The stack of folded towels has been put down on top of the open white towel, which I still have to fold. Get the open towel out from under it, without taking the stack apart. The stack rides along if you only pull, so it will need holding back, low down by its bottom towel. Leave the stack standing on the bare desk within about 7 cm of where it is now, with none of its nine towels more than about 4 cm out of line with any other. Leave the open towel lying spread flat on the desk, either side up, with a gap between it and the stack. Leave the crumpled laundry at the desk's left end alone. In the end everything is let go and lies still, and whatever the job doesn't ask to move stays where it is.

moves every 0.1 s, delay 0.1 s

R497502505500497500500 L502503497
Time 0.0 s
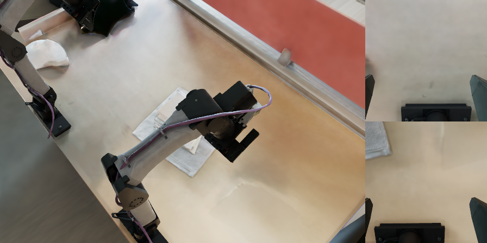C556 R526697361535589530566500425087 L410697493536588530566499425087

R494504510500494500500 L504507495501499499500
R487509522500486500500 L508514488503498497500
R480512534501479499500 L511516480506497495500
R470516547501469499495 L513522470508495493492
R462517554502464499495 L516528466509493491492
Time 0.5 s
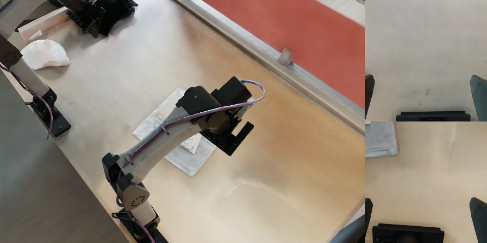C556 R522703371528589535578500438085 L415705488540586533564500423084

R458518559502459500493 L517536463508491491490
R457520560502458500500 L517540464508489491494
R459524562502457500495 L517541465508488491492
R458527562501457501500 L517541467509486491494
R458526561500456501495 L517540469510485490492
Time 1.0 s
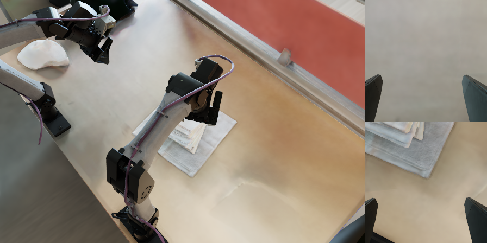C556 R506712397506588546599500487076 L426724470549576542564502423070

R457525562501456501500 L517540471510484489494
R459520565504455500494 L517539473511484488492
R459515567506455500500 L519538475511484487494
R459513567507454500495 L518539476511485488492
R458515565506454501500 L517539478511485489495
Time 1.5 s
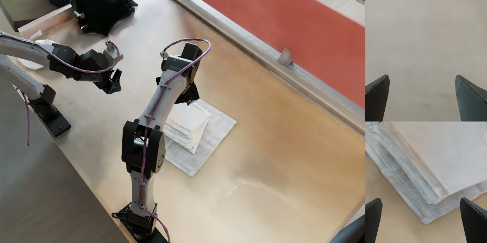C556 R490725422479590539591503542068 L436744453554564554569503427057

R462514557506459501500 L514530483510486489495
R467512551507463501500 L513524487508488489500
R475505537507472501500 L509513493506490490500
R481500528507479501500 L506507496505492492500
R488496517506486501500 L504501500504493493500
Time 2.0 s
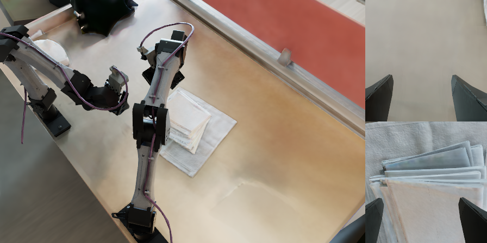C556 R480732440464589528567504575067 L441756445553555564575505434053

R491495511505491501500 L503498502503495494500
R493495506504494502500 L503495502502496495500
R493496504503496502500 L502495502501497496500
R493497504502497502500 L502496501501498496500
R493498502502497502500 L502496501501498497500
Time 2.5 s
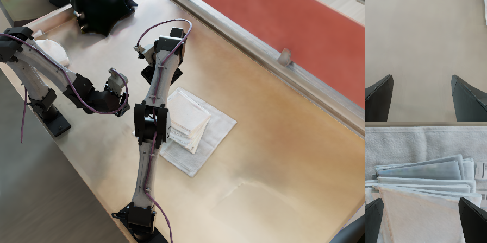C556 R479731442462588528562501578067 L441756446553553566577503436053

R494498503502497502500 L501497500501499497500
R495500501 L501498500
R497500501
hold
hold
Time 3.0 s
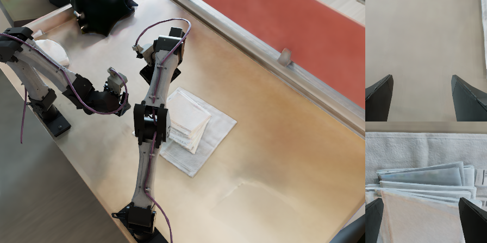C556 R477731442460587528560502580067 L442755446553551568578502437053

hold
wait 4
R499504501498502496500
R497507502496503493500
R493515504495503489500
R492522506493503486500
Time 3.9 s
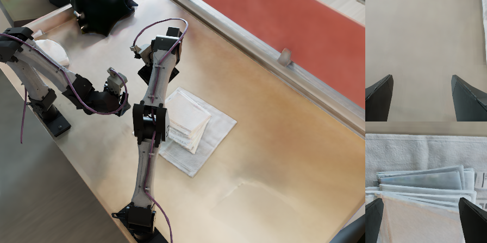C556 R475732443462589527559501581067 L442756446553551568578502437053

R493529505492504484500
R494535506492505483500
R498539505491506480500
R501543502490507477500
R505550501489507476500
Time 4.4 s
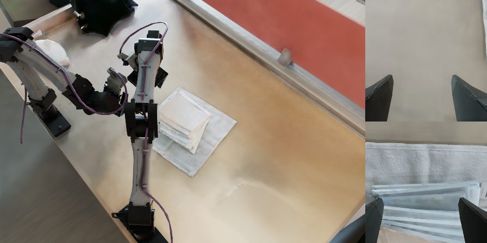C556 R469746446481597517559497581066 L441756446553551568578502437053

R504550499490506476500 L501498500
R508541498492506479500 L501498500
R513532496494506483500 L501498500
R514518497497506488500 L501498500
R513507497498505492500 L501498500
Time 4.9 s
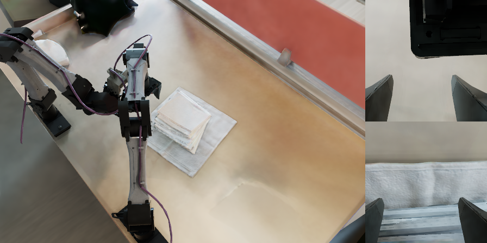C556 R467761447501600507559494580066 L441756446553551568578502437053

R510503498499504494500 L501498500
R508503499499503495500 L501498500
R507500500500503496500 L501498500
R506499501501503497500 L501498500
R505498500501503497500 L501499500
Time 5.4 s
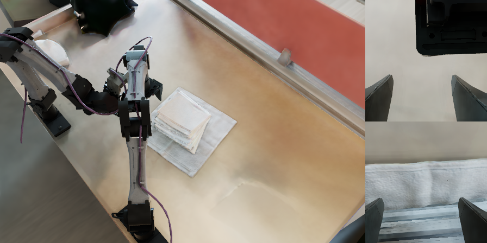C556 R469763447504600507560492579066 L441756446554551567577502437053

R504498499
R503499498
R501499498
hold
hold
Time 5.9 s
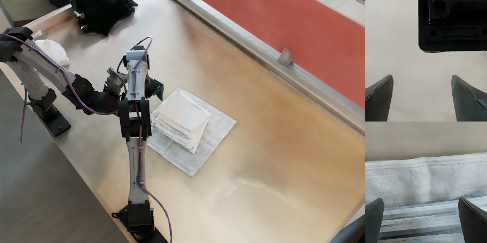C556 R470763446507600506562491578066 L441756445554551567577502437053

R500497501
R500496501
R500495502
R500496502
R500495502
R500495502
R502500500500497501500 L505502494
R504504499498495501500 L510505488
R508511496495492501495 L517511481
R511518494493489502495 L519517475
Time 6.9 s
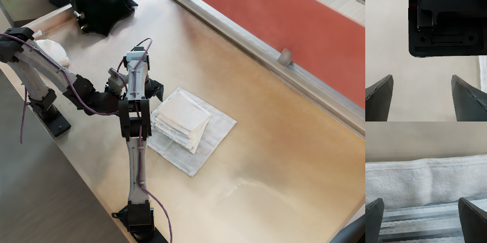C556 R470764446507600505560492579065 L444756443555551566577501436053

R511522494493489502500 L520520476
R511525492492491502500 L521519478501497500500
R508524493493494501500 L521520486502496500500
R505524495495496501500 L520522492502497499500
R504527495495498501500 L516521497502498499500
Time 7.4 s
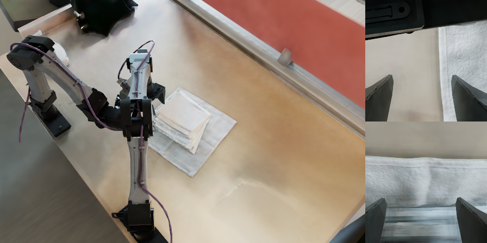C556 R473767445506600502552495585062 L454764433554552566577501436053

R504526493494498501500 L512519500502498500500
R504521495495499501500 L509517503503498501500
R504519495495499501500 L508516504503499502500
R504519495495499501500 L504513506503499502500
R504519495495499501500 L501509506503499502500
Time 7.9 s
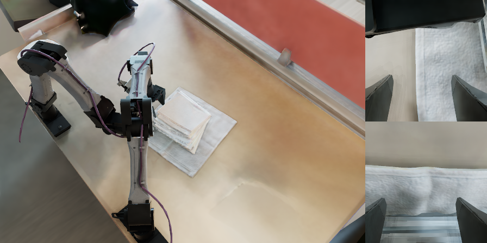C556 R473769445506600501552496585062 L459769432555552566577499436053

R504519495495499501500 L499507505503499502500
R504519495495499501500 L498507505503498503500
R503517495496499501500 L498507505503498503500
R502511497 L498507505503498503500
R500505498 L497506505503498502500
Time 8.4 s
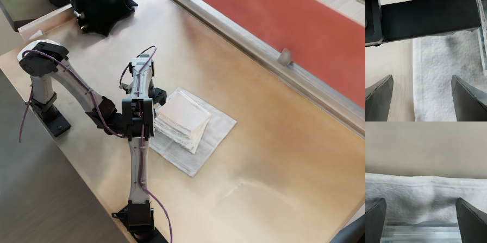C556 R474773444506600498551499586062 L459770432554552566577501436053

R500504498 L498503504
R500504498 L498503503
R500504498 L498502502
R500503498 L498502502
R500502498 L498502501
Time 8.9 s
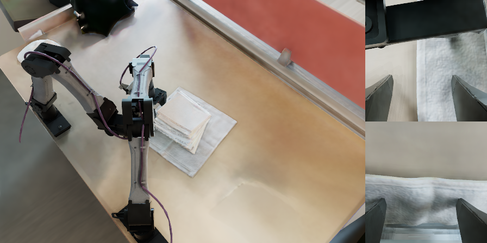C556 R474773444506600498551499586062 L459770433553550568578502437053

R500502498 L499502501
R500502498 L499502500
R500502498 L499502500
R500502498
R500502498
R500502498
R500502498
R500502498
R501497497 L499502500499501500494
R502492497 L499503500499501500494
R502492497 L498503500500501501460
R502492499 L497504500500501501460
R502493499 L497504500500501502470
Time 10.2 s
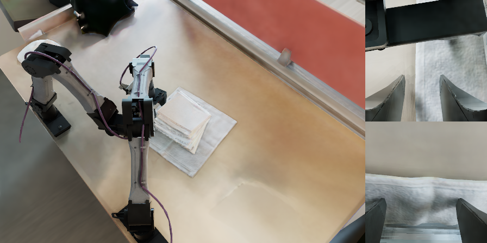C556 R474773444506600498551499586062 L460770433554550568578500438009

R502493499 L496504501500501502492
R502493499 L496503501500501502493
R502493499 L496503501500501502493
R502493500 L496503501501501502493
R501494501 L492501504
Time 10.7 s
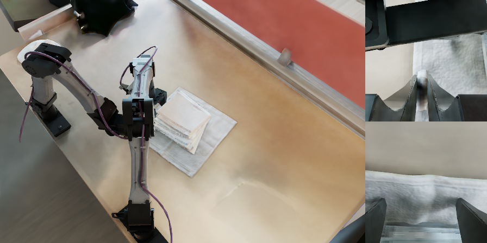C556 R474773443505600497550500586062 L460770433554550568578500437009

R501495502 L489499507
R499495504 L484497512
R498495504 L481496515
R499495504 L478497519
R499496503 L475497522
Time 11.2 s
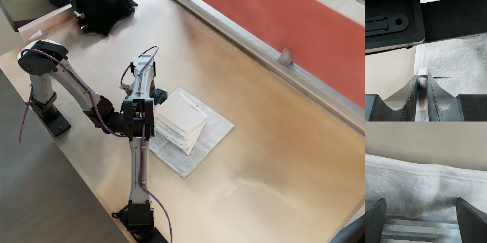C556 R474772443504600496551501586062 L456770436555551566577499436009

R501496502 L469497528
R501496501 L466498531
R501496500 L465498533502498502493
R502496501 L463498534503498503493
R502496500 L464498534503499503493
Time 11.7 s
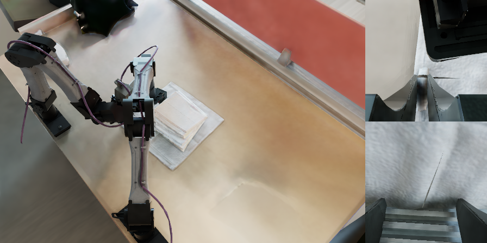C556 R473772443503600497551501586062 L446770445556552565577497436009

R502497500 L464498533504499502493
R502497500 L469498528504499503493
R501497500 L475498523504499503493
R501498500 L485497515503499502493
L491497510503499501493
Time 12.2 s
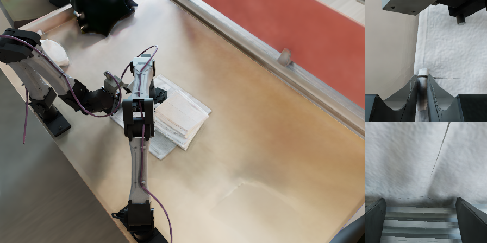C556 R474772443505600497551500586062 L435770454555552565577499436009

L495497507
L495497506502498500493
L496496506502498500493
L496496505502498499493
L497496504
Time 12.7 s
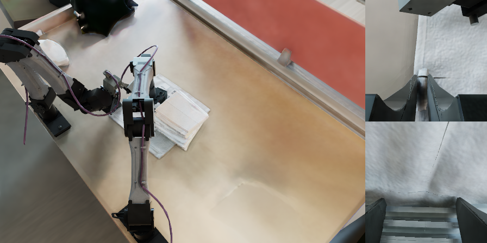C556 R474772443505600498551500586062 L434770455555552565577501436009

L498497504
L498497504
L499497503
L500497503
L501497502
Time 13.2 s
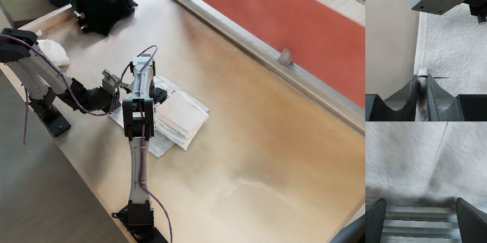C556 R474772443505600498551500586062 L433770456554552566577501436009

L501498502
L501498501
hold
hold
hold
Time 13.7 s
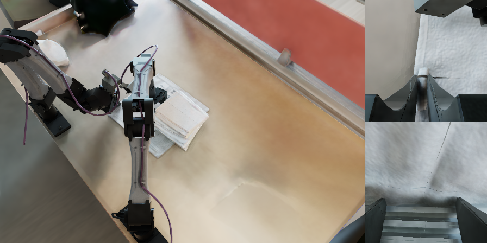C556 R474772443505600497551500586062 L433770456554551567577502437009

hold
L497499506
L493499512
R499496501 L486500523
R498493501 L482501529
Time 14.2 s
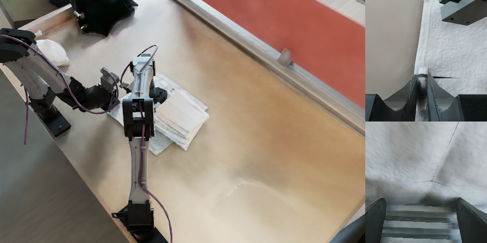C556 R474771443505600497551499586062 L430769461553550569579501439009

R497490502501500502500 L480501533499503502493
R495492503502500504500 L481502531499505503493
R493492503502500506500 L483502529499507502493
R492489503503500508500 L485502527498509501493
R491482505505500511500 L489501525497512500493
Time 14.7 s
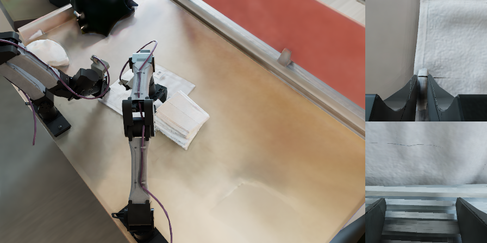C556 R474766443506600499551498586062 L418769478545550574585503447009

R490479505506500514500 L491499524497514499493
R489475506508499517500 L492499523497516499493
R487472507509499519500 L494499522497519498493
R487481505506498517500 L496499521498520497493
R487493503503497514500 L498499520498521497493
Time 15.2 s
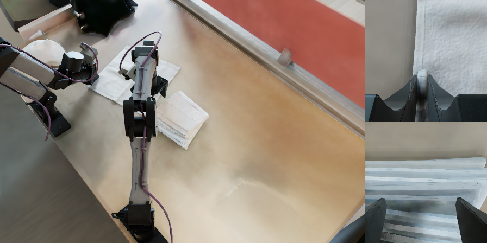C556 R474752445493599510553495585062 L401770497539552576588504453009

R488503503501497510500 L506499513498521497493
R489506502500498508500 L511498509499520497493
R490502500500498509500 L516497502499518496493
R490498499501498511500 L518496499500515496493
R489490497501498512505 L519496497500513496493
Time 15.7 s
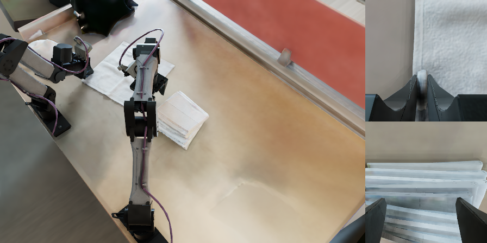C556 R472751445487599511552497585062 L397770503545553572584503445009

R488485494502498511505 L519496497500511496493
R485480494503498512510 L519494497500510496529
R484476493504498514507 L518493497499510496529
R483475492504498515511 L518487496499510496525
R484477490504498516507 L517482495499510496505
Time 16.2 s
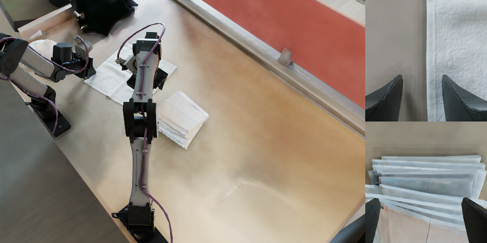C556 R470741443480597516552496585074 L397770503545553571583504444036

R484482490502498515508 L518472497500509495511
R484486491502498514505 L519462502501509495509
R485492494501497513505 L520447509500508496522
R486496494500497512500 L521435516499508498518
R488501498499498510500 L522430520499507499525
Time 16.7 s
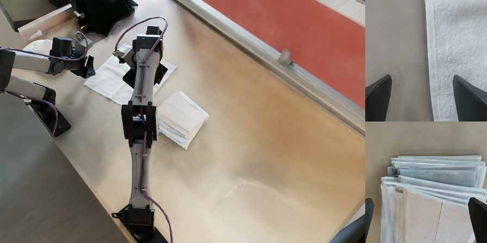C556 R467730439470593523553496585085 L396763500542566562582502442065

R490506499498498508500 L521431520499507499516
R491508500498498507500 L519444516500506498515
R492508501499498507500 L518457513500506498507
R492508501498498506500 L516473507501506497500
R493508501498498506500 L515481506502506496500
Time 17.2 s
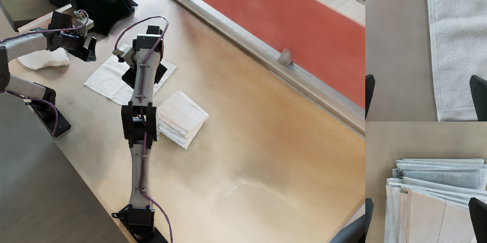C556 R466729439467592522552498585085 L398746505540571558581503441087

R494507502499498505500 L515485504503505495500
R496507502499499504500 L515485503502505495500
R498508501 L516485503502505494500
R499508501 L516484504503505494500
R500508501 L514487502502505495500
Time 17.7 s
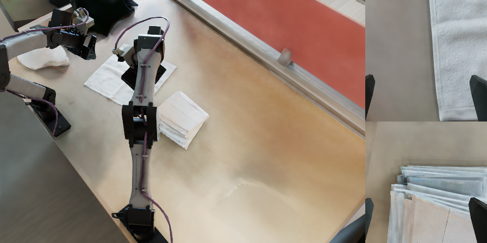C556 R465729439462590522551500586085 L398745506540571558581503441087

R500508501 L512492500501504496500
R501507501 L509495500501503497500
R501505501 L505498500500502498500
R501503501 L502499500
hold
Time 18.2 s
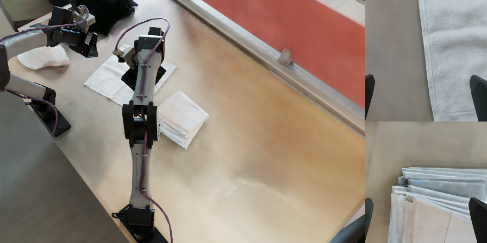C556 R465731439462590520551502586085 L401743506545569557578501438087

hold
hold
hold
hold
hold
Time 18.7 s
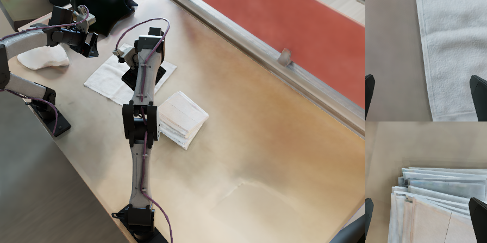C556 R465731439462590520551502586085 L402742506545568557578501437087

hold
hold
hold
hold
hold
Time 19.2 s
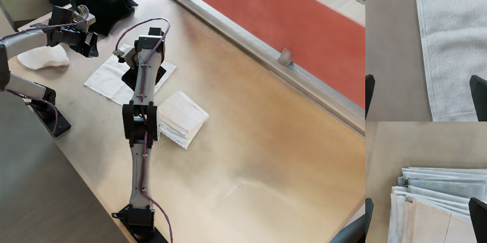C556 R465731439462590520551502586085 L402742506545568557578501437087

hold
hold
hold
hold
hold
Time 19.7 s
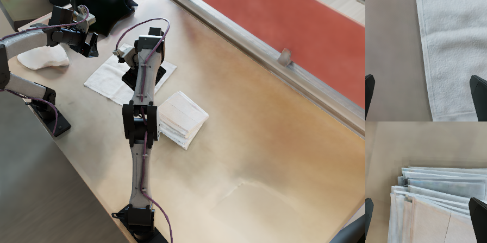C556 R465731439462590520551502586085 L402742506545568557578501437087

done
